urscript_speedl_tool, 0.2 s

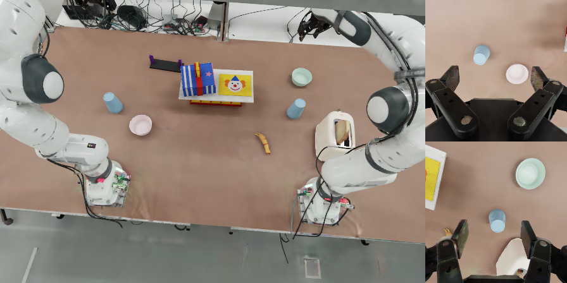R 434 766 839, -1 99 11, 95 -2 30, 60. L -437 688 852, -2 100 -1, 99 2 -14, 85. Camera 1190, 2 92 40, 100 -2 0

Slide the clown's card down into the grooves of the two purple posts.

speedl(in_tool([0.052, -0.100, 0.081, 0.02, 0.05, -0.08]), a=5) # right
rq_move(76) # right
speedl(in_tool([0.000, 0.000, 0.000, 0.00, 0.00, 0.00]), a=5) # left
rq_move(0) # left
